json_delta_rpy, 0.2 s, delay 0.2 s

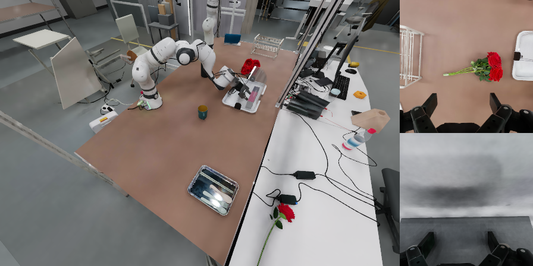R 728 -62 37, 84 3 -55, -4 100 -1, 88. L 596 518 469, 2 1 -100, 11 -99 -1, 88. Camera 854 -1161 861, -30 51 -80, 87 50 -1

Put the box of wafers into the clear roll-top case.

{"right": {"position": {"x": 0.1, "y": 0.0, "z": -0.5}}}
